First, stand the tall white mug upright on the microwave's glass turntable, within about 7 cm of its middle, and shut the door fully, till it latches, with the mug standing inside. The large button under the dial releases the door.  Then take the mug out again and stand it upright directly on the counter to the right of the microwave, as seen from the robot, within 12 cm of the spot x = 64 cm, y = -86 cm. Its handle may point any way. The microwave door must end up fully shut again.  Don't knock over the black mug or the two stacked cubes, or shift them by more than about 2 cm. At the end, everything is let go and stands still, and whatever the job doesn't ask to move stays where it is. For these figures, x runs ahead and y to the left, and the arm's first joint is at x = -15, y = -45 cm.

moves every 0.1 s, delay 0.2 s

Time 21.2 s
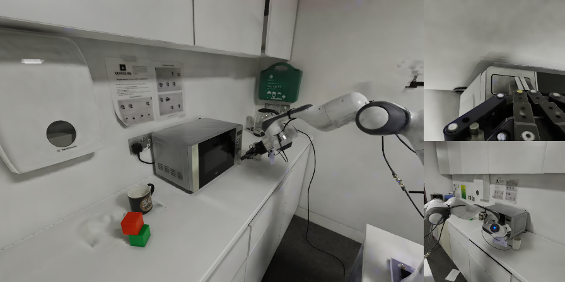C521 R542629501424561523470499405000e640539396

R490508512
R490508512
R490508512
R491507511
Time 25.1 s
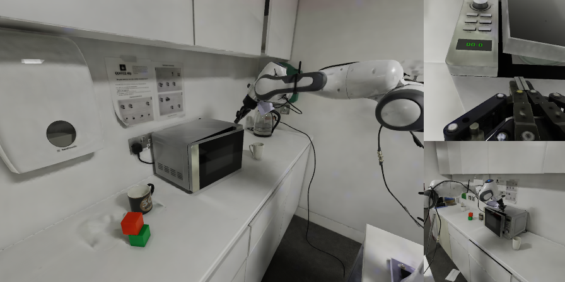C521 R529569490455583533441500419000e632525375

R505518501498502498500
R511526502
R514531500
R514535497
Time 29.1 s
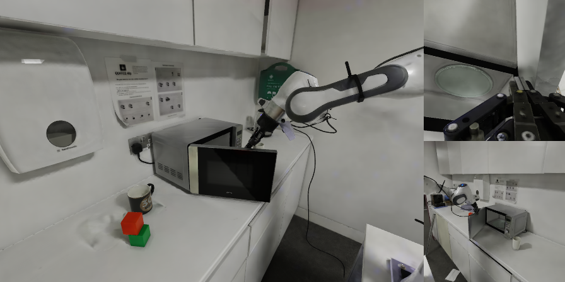C521 R535580425450585516469500405000e659506343

R512508490
R510509494
R506507498
R502505501
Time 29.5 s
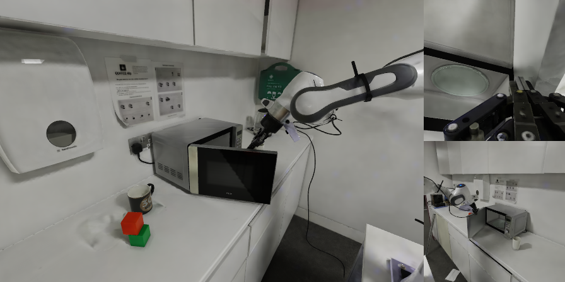C521 R538580421449584515471500404000e662505341

R499502503
R497500503
R496500502
R496500502
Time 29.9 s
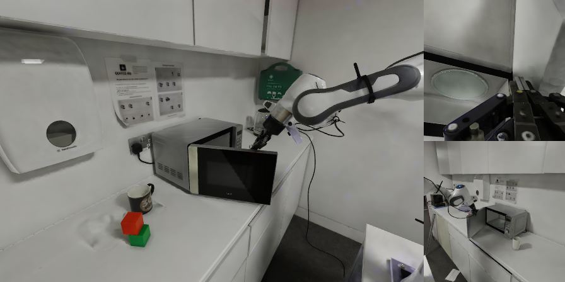C521 R539582421449585515471500404000e663505340

R496500502
R497500502
R497500503
R497500502
R497500502
R498500502
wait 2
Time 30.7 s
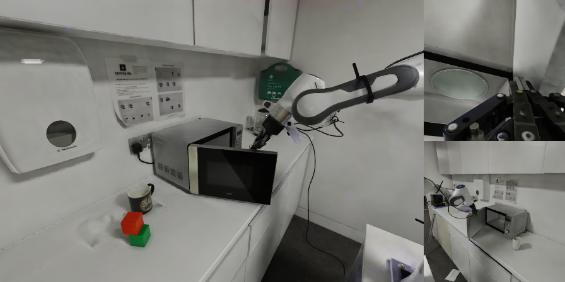C521 R539582421449585515471500404000e662505340

hold
hold
hold
R511497510500498502514
R521494520500496504512
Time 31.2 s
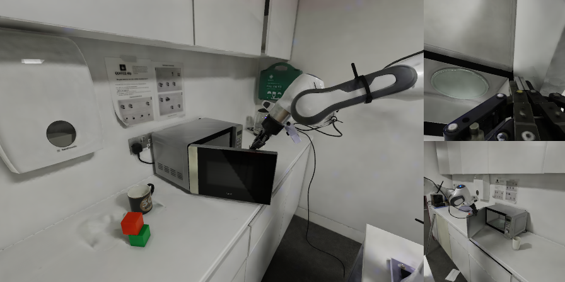C521 R538582422449585515471500404000e662505341

R531492529501494505510
R537493534502493506513
R538494532502493506512
R538497528501493506512
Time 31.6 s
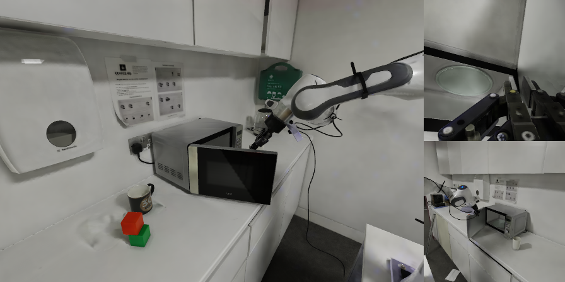C521 R544580431444582514475499403012e663505342

R536502525501495506514
R534507525501497506510
R533511525501498506510
R531516526501500505512
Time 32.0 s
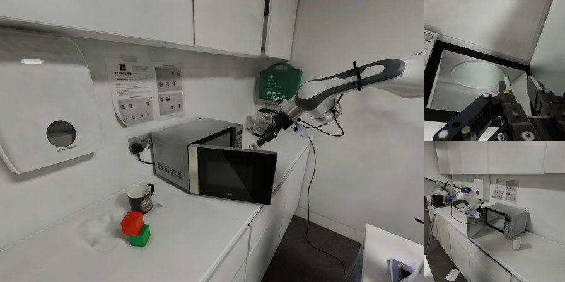C521 R554580443438577514477500403032e664505344

R529520528501501505510
R527523530501502505507
R525525532502503506509
R525525533502504506509
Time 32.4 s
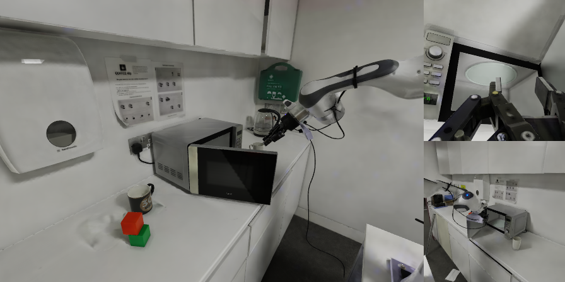C521 R562583452433573516476499403045e664506346

R525525535502504505507
R524524536503504505510
R523522537503504505510
R522521538503504505507
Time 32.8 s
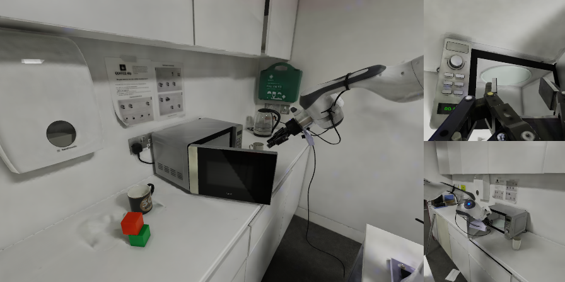C521 R570591463429568520471498404056e661507351

R521521538503504505508
R521521538503503506509
R520520538502503506509
R519521539502503506511
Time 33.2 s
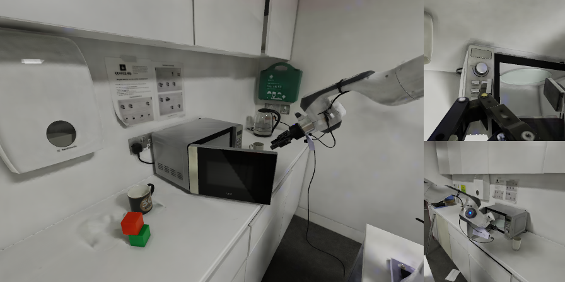C521 R578597474427563527465499406070e657508356

R517521541502502506508
R515521541503502506505
R512523543503502506505
R509524544503502505505
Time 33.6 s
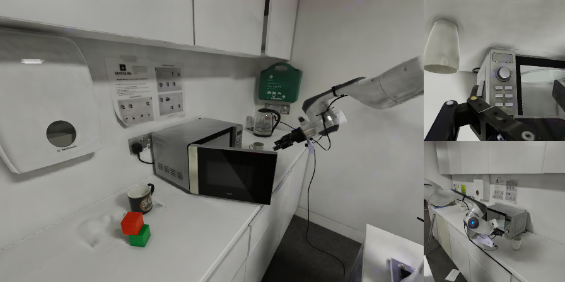C521 R584603486425557532460499408081e652512364

R507524544503501505505
R502524545502501504500
R498524546502500504500
R495523544502500503500
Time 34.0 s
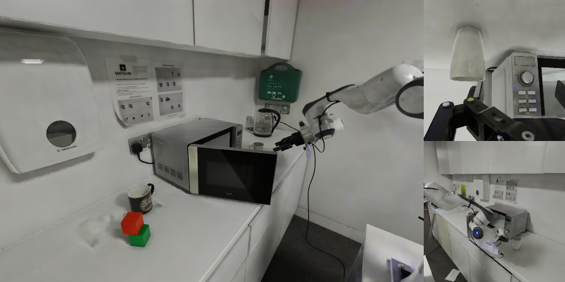C521 R588610498423552536456499410086e647517374

R493517534502499502500
R492515529
R492511524502499502500
R492509522502499502500
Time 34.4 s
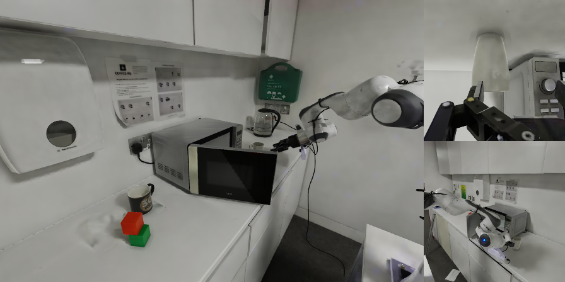C521 R588617509422550538455499411086e643525382

R493508519501499502500
R494506516
R494505513
R495503511501498502500
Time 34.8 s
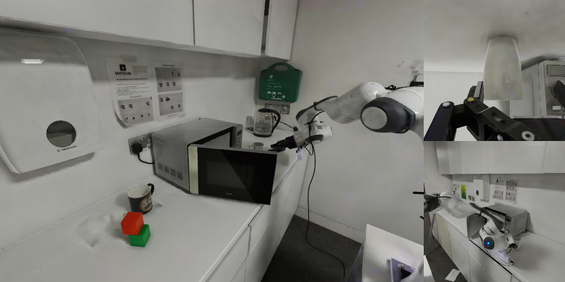C521 R587620515422549539455500411086e640529387

R495503509
R495503509
R495503508500499502500
R495501506
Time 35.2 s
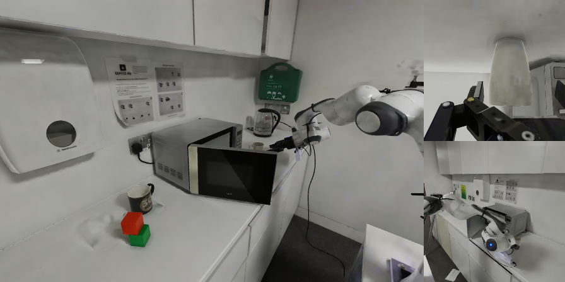C521 R586621518422548539455500411086e640532390

R495500503
R496498501
R496497500
R496497499
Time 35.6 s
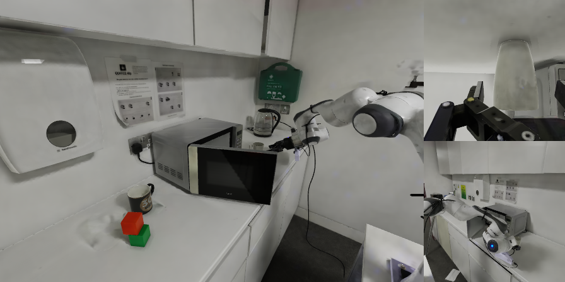C521 R586622519422548540455500411086e639534391

R497498499
R498499499
hold
hold
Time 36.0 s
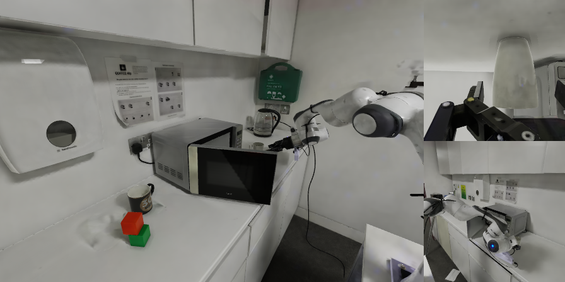C521 R585622519421547539455499410086e639534391

hold
R491505504
R484508507
R483509508
R483510510
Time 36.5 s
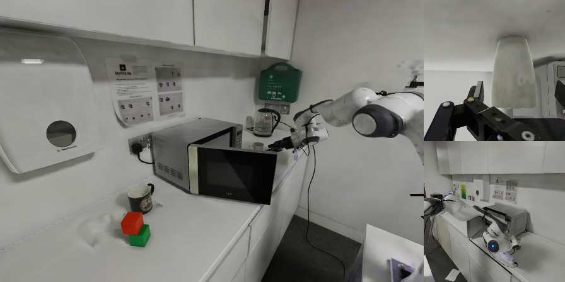C521 R583622519420547538456499410086e639535392

R485509511
R487507512
R488505511
R492504510
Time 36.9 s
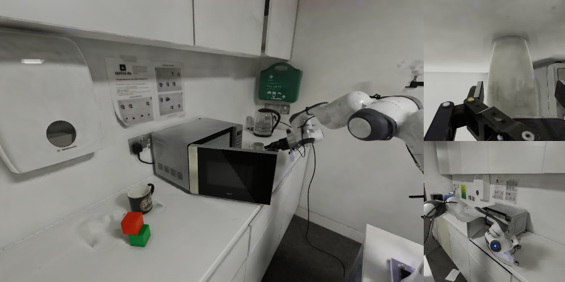C521 R578624521419546537458499409086e637538394

R493503509500503499500
R494502509500503499500
R493502509500503499500
R492502509500503498500
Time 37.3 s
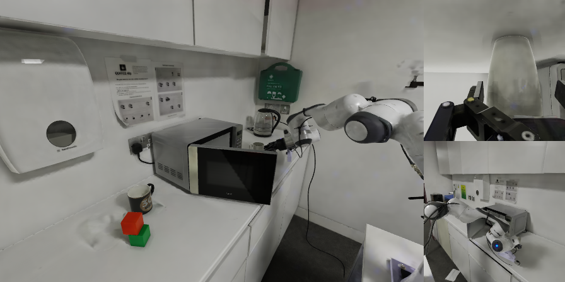C521 R575625522419546537458498409086e636540395

R494502508500503498500
R496502506500503498500
R498502504500503498500
R500502504500503498500
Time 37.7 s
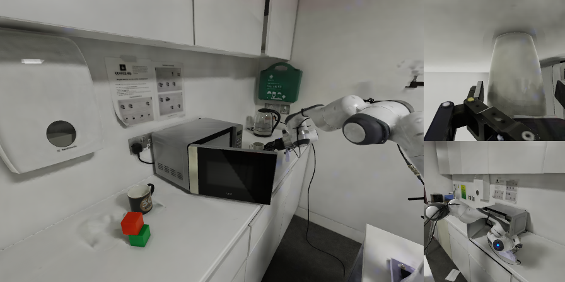C521 R573625524419546537458499409086e636541396

R500501503500503498500
R500501503500503498500
R499501502
hold
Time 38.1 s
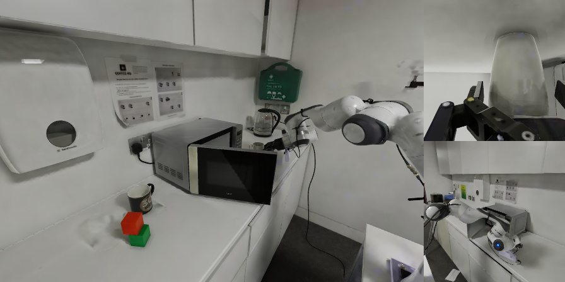C521 R574625524420546538457499410086e635542396

hold
hold
hold
hold
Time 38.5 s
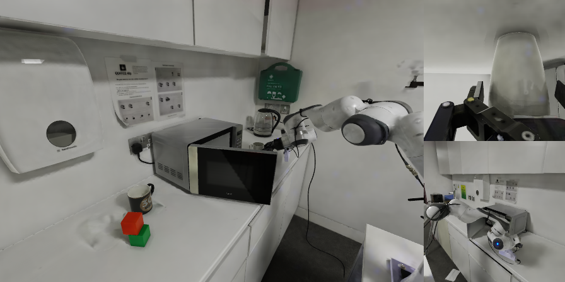C521 R573626524421547539456499410086e635542395

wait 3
R501500500500500500460
R500500499500500501460
R499500499500500501460
R499500499500499500460
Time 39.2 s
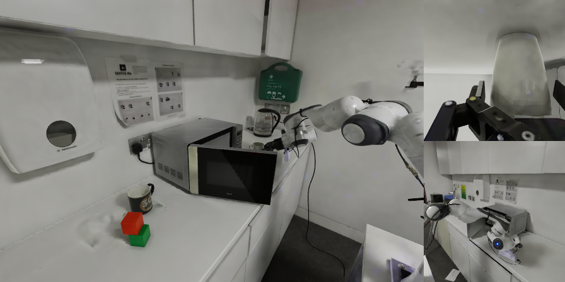C521 R573626525421547539455499411073e635542395

R499500499500499500460
R499500499500499500460
R500500499500499500460
R499500499
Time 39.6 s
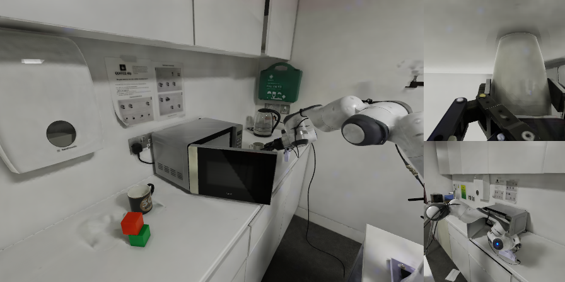C521 R573626525421547539455499411067e635542395

R499500499
R500500499
hold
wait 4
R498486497
